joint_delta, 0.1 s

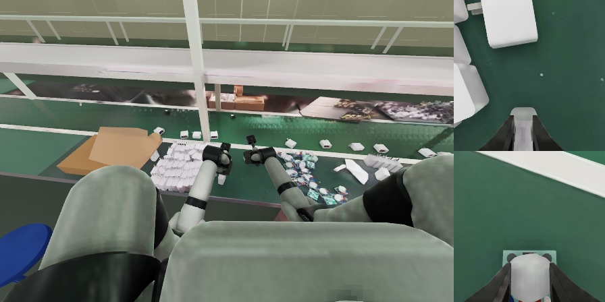R joints -4 -2 -14 -85 -1 47 -2, 621 -64 51, 64 18 -75, 27 -96 0, 27. L joints 8 5 -18 -118 -1 83 -1, 502 77 84, 42 -14 -90, -29 -96 1, 13. Torso joints 680. Base. Camera 62 59 669, 70 0 -72, 1 -100 0

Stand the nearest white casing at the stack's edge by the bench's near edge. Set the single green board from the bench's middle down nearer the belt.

R488483512534494482502473 L500493497506497496504487
